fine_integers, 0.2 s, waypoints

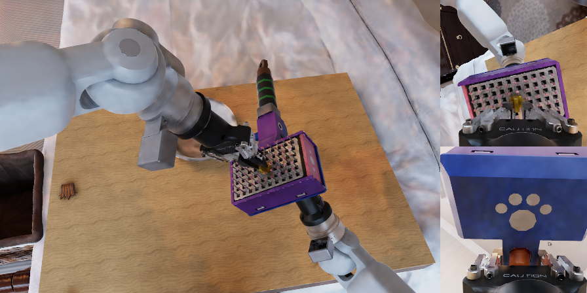R 460 -111 394, 56 52 65, 6 -80 60, 42. L 380 -76 446, 1 -62 -79, 17 78 -60, 14. Camera 86 -6 977, 53 0 -85, 0 -100 0
46008,-11148,39397,8570,9321,27299,4193,38031,-7619,44615,2434,28968,-9956,1406

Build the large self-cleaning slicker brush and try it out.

46089,-11236,39193,8625,9346,27254,2844,38060,-7478,44801,2432,28967,-9962,2077
